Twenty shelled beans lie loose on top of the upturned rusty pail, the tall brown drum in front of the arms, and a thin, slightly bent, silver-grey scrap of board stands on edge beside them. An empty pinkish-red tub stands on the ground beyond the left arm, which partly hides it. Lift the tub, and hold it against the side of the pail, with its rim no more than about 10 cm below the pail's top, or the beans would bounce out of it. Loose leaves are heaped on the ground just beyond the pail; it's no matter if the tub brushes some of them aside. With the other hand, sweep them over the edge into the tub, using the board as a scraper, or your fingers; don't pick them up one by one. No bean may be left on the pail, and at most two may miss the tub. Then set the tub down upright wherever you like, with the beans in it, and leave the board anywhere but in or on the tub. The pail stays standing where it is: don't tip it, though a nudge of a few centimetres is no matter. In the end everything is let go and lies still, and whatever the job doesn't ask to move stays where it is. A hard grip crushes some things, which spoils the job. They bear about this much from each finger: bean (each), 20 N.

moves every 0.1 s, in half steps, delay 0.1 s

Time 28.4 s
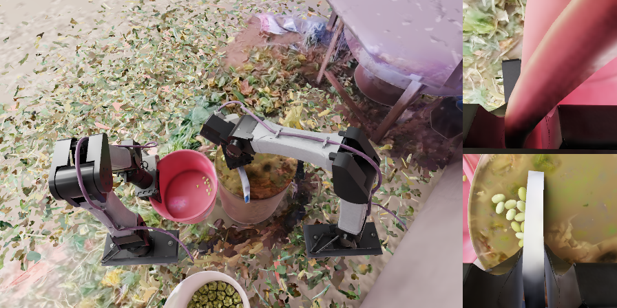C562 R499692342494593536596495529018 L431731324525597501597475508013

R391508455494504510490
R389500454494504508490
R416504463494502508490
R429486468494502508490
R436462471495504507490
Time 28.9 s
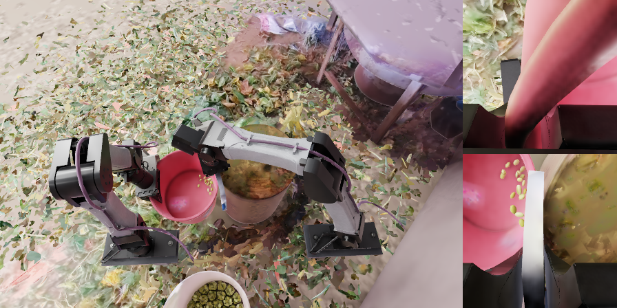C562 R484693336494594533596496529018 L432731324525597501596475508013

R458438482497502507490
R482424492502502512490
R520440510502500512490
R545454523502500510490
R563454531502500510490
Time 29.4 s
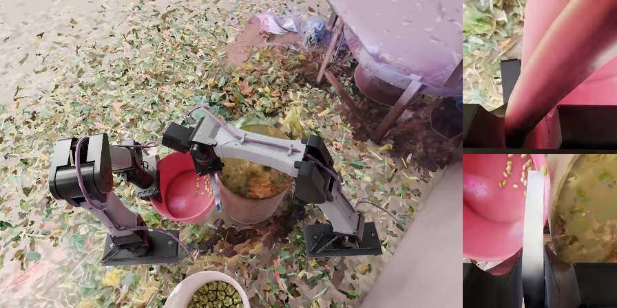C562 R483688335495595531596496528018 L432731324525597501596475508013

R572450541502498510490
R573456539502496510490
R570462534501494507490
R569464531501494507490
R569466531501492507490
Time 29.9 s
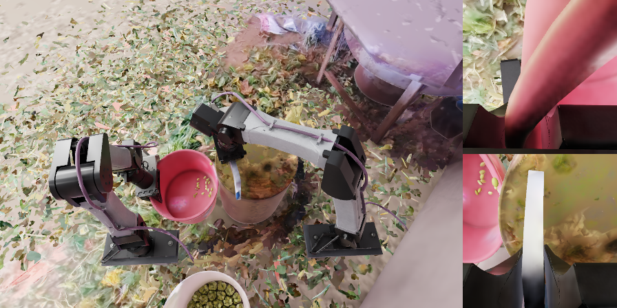C562 R499684344495595531597497525018 L432731324525597501596475508013

R568466530503492508490
R569466533503492508490
R569466533503492508490
R569468533502492505490
R565470531502492505490
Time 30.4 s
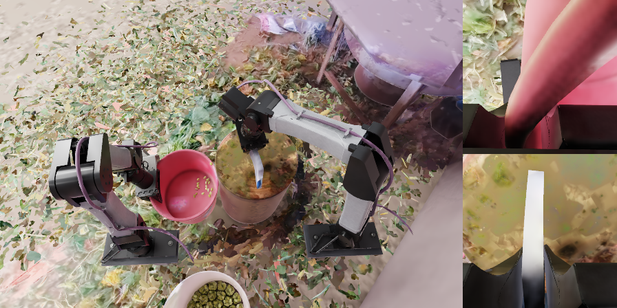C562 R516682352494595531597498524018 L432731324525597501596475508013

R558472528504490506490
R547476522503490508490
R539476516503490508490
R526480511503490508490
R520482508504492506490
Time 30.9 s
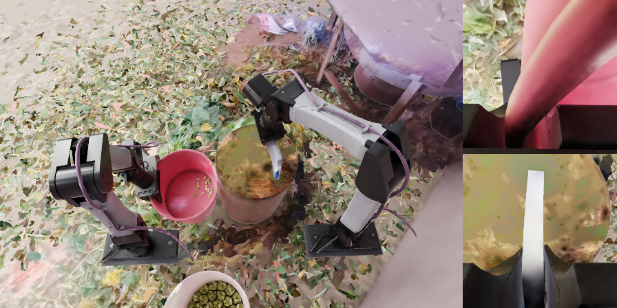C562 R527682358494595531597498525018 L432731324525597501596475508013

R515484506504492506490
R514484508504494506490
R512482507504496506490
R510482506504496506490
R510484506505496509490
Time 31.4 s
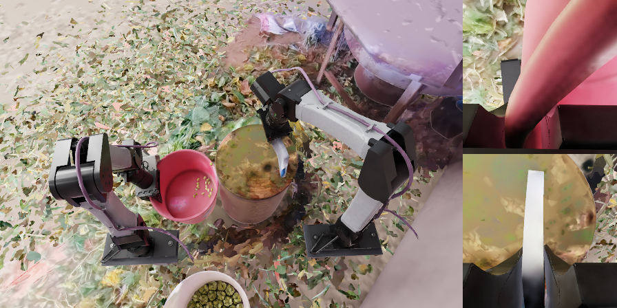C562 R531683360494595530596498526018 L432731324525597501597475507013

R510484506505496509490
R507484503504496506490
R499482502504494506490
R496484500506494507490
R494488500506496507490
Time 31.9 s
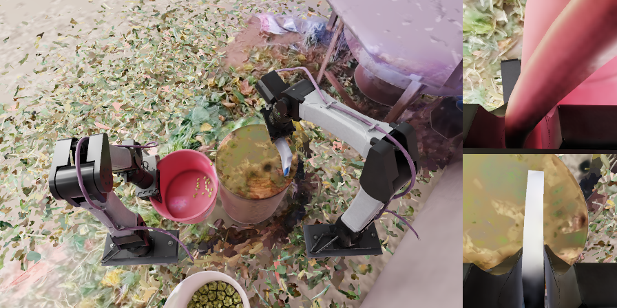C562 R532684361493595530596498527018 L432731324525597501597475507013

R496490498504498506490
R500500500500500500490
R500500500
hold
hold
hold
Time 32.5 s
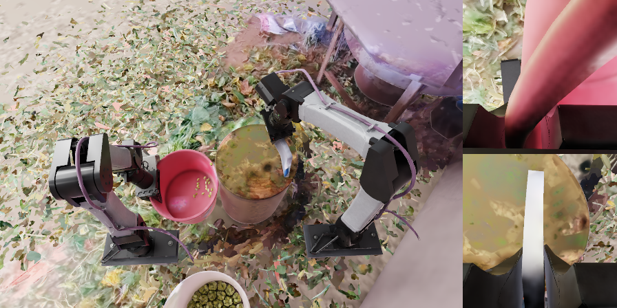C562 R533685360493595530596498527018 L432731324525597501597475507013

R499496502
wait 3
L496500500500500494490
L492500499501500487490
L486500498503500477490
L471504497504502476490
L460506496506504476490
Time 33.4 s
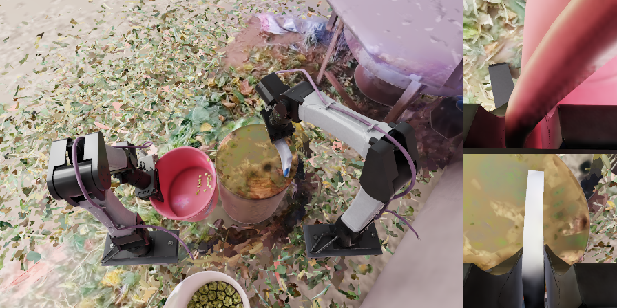C562 R533685361493595530596498527018 L433730324541591504591459510013

L459506500508508475490
L462506497508510475490
L466506494509510473490
L470508490507510477490
L472508488506510481490
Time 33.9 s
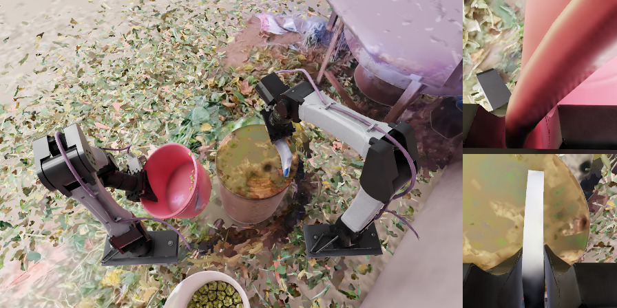C562 R533685361493595530596498527018 L427730325560579510579439508013

L479508487504512486490
L483508484501510492490
L487510479497510497490
L490510476494508500490
L491510475490506502490
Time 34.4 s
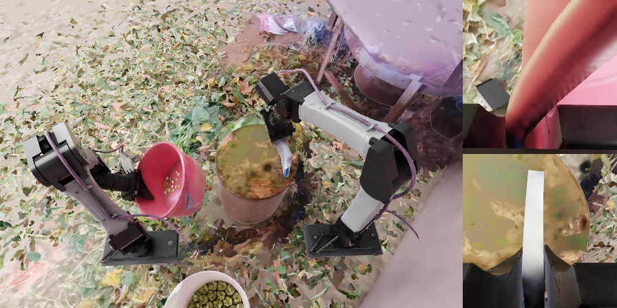C562 R533685361493595530596498527018 L425730327568572514573432501013

L494508474488504504490
L494508474486504503490
L494508472486504503490
L493510475487504505490
L491510481491504507490
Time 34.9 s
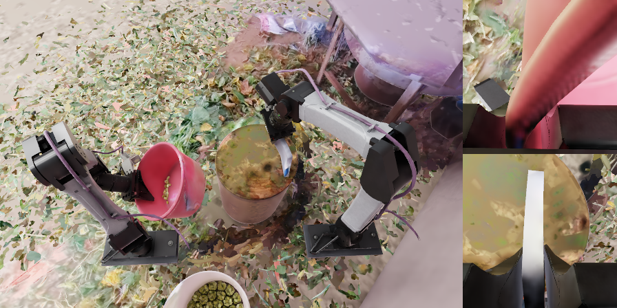C562 R533685361493595530596498527018 L425730325569572512572431502013

L494508484491504505490
L496504490494502504490
L498502495
hold
hold
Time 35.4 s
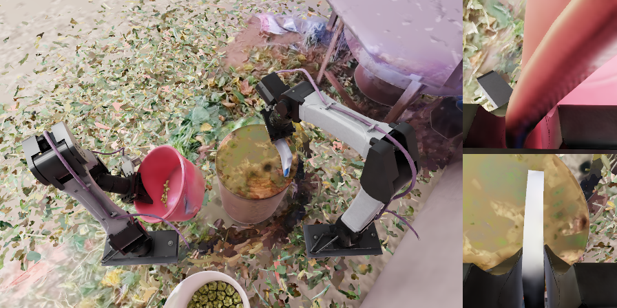C562 R533685361493595530596498527018 L424731323567574508574433503013

hold
hold
R500510500 L484496502498490506490
R498518499501500503490 L465494505493482512490
R501526498 L438490509487470525490
R502528494498500504490 L413486516485460537490
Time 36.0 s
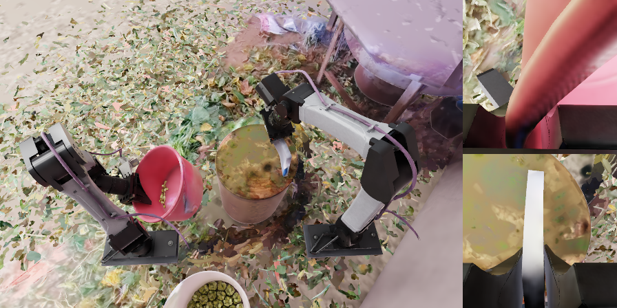C562 R532687361492594532596499527018 L421731323564576510575435511013

R502526494 L399484519483454545490
R503522493 L393486518483450547490
R500516494 L391486507480446544490
R500514496 L389488495479442541490
R500510496 L384490482483440536490
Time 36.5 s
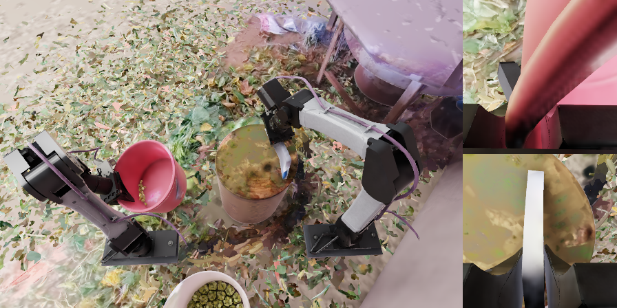C562 R533690361491594532596500527018 L404729323540590516580458543013

R500510496 L380492472484438534490
R500508496496500498514 L377494457488436528490
R500506496498500499512 L377494447492436525490
R500506496498500499525 L381498433495436522490
R500508496498500499515 L385504422495438517490
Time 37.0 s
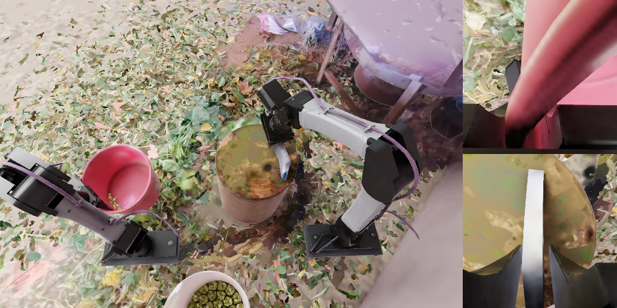C562 R533691361490594532596500527035 L384729312521595521555470578013

R500506496496500498526 L392512410495440513490
R500506496496500498518 L398522401495440511490
R500484496498500499514 L405528391494440508490
R500464496500500500505 L410530384494440508490
R497426503506500502512 L411536376494440508490
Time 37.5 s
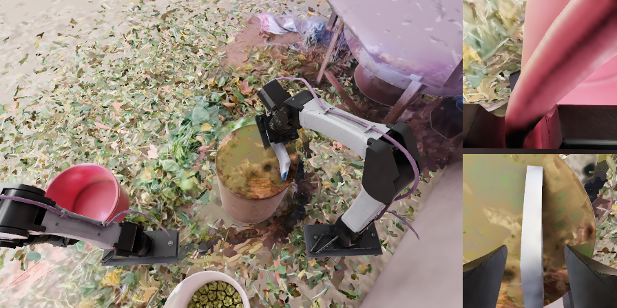C562 R534691359493595529596499527065 L369734291510596527515472595013

R488392512512500507509 L414540369494440508490
R487376516516500509513 L416542363492440508490
R488376514517500507509 L420542358492440508490
R510392517516500504510 L428554372492448508490
R532404522517500505505 L433566385492454508490
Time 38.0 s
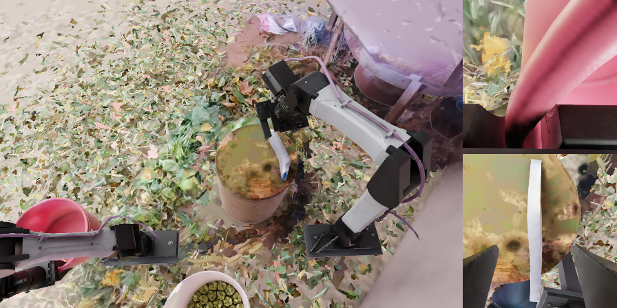C562 R534669360489593534596502527084 L356744264497596528473472592013

R564426529516500502500 L452580428493472506490
R586442534516500502500 L469590461493486506490
R593452532514496502500 L479576483494496504490
R592460528513492501500 L482560490494500504490
R576470521508490501500 L477538488493500506490
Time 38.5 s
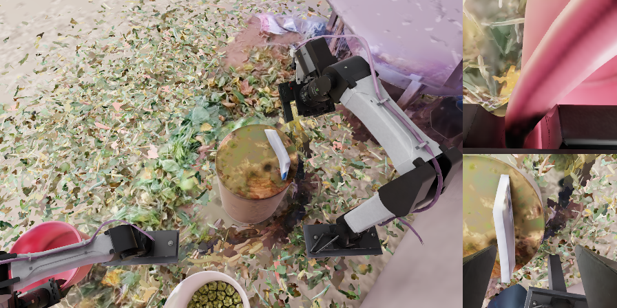C562 R552657366489588545597501523086 L355762257496596528460473588013

R558480516506490500500 L466526482492500510490
R527490509502490501500 L465518481492500510490
R507496505502490501500 L468518482492500510490
R497498503500492500500 L473516487492500508490
R497498503 L475514487492500508490
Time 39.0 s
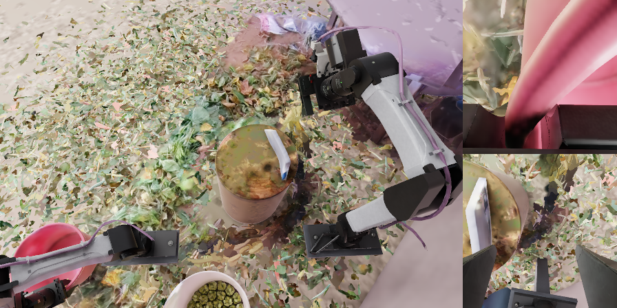C562 R559654368487587547597500526086 L354767256495596527460473588013

R497498503 L475508487492502508490
R497498503 L475508487492502508490
R498498504 L474508485492502508490
R498498504 L473508487492502508490
R498498504 L473508487492500508490
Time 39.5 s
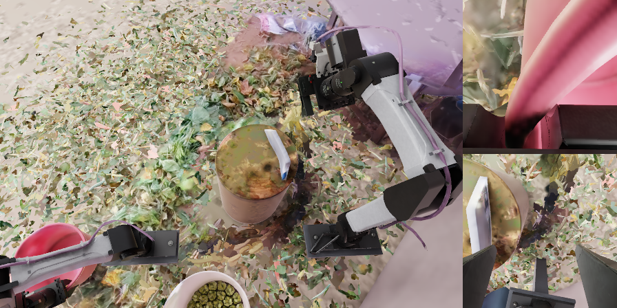C562 R559654368486587547596500527086 L354767256495596527460473588013

L474508485492500508490
L475508487492502508490
L476506486492502508490
R500504500 L476508486492502508490
R500504500 L475508487492500508490
R499504502 L477506488492500508490
R499504502 L477506488492502508490
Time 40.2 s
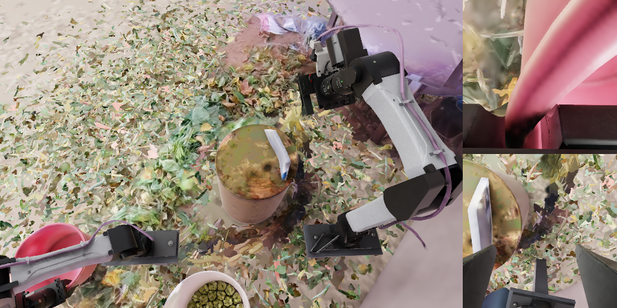C562 R559654368486587547596500527086 L354767256495596527460473588013

L478508486492502508490
L477508488492502508490
L477506488492500508535
L477508488492500508535
L485506485492502503526
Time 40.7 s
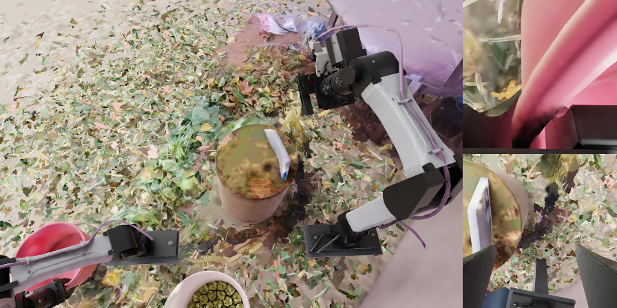C562 R559654369486587547596500527086 L350767258490595530462469587046

L500508478486500496500
L517512485489500491500
L522512488489500489500
L522510490493500491500
L517484490494500493518
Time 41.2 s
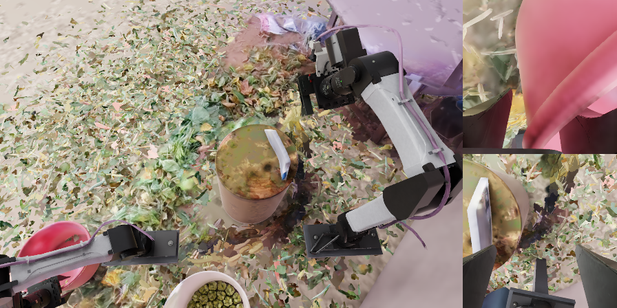C562 R559654369486587547596500527086 L349767255489596525463472589047

L514456493497500497518
L511418489498500499527
L500380480498500504518
L483364469495500511514
L480368470495502513505
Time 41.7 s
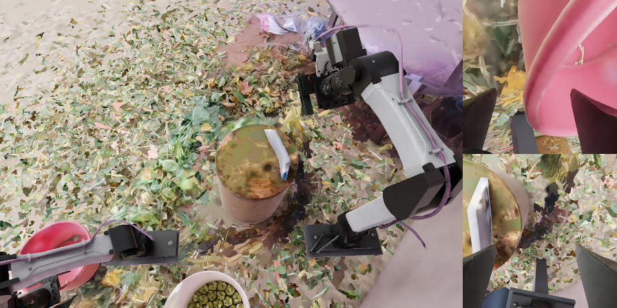C562 R559654369486587547596500527086 L352755254494596526460474588084

L491402479496502509500
L496430488498504506500
L499458491498504506500
L497470492498504506500
L493472491497502507500
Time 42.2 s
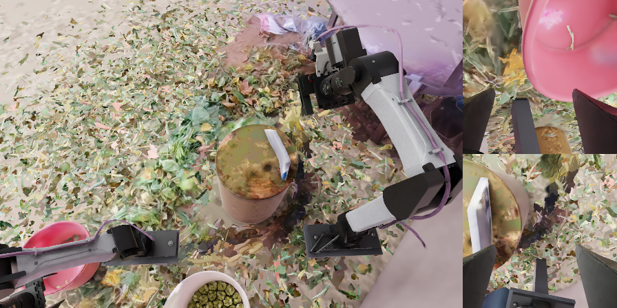C562 R559654369486587547596500527086 L352744253494596525460474588086

L493472491497502507500
L493472491497502507500
L493472491497502507500
L494478493498502506500
L501488498
L506498502
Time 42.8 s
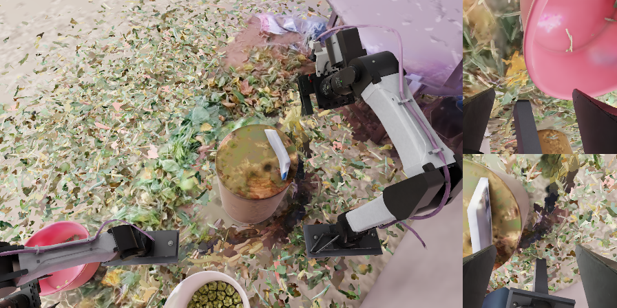C562 R559654369486587547596500527086 L350741251490597524462474589086

L506502502
hold
hold
hold
hold
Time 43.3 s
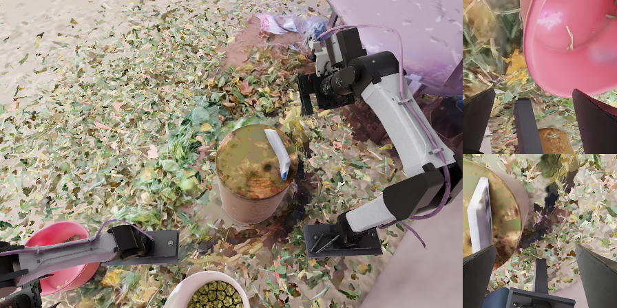C562 R559654369486587547596500527086 L351741252491597524462474589086

hold
hold
hold
hold
hold
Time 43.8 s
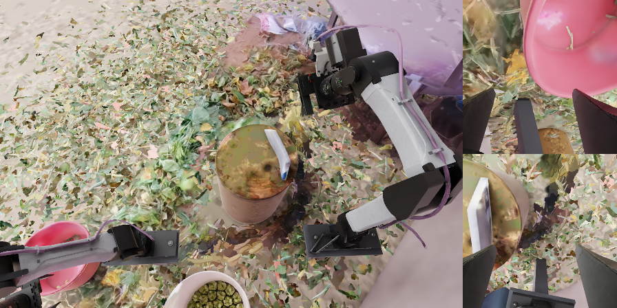C562 R559654369486587547596500527086 L351741251491597524462474589086

hold
hold
hold
hold
hold
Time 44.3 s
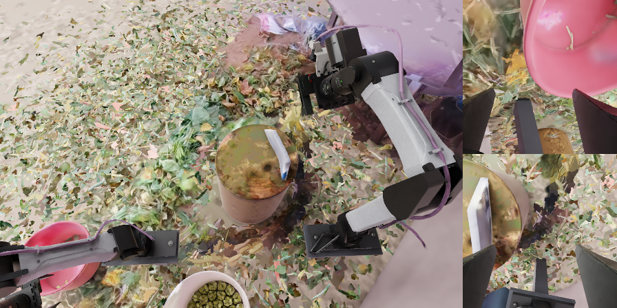C562 R559654369486587547596500527086 L351741251491597524462474589086

done
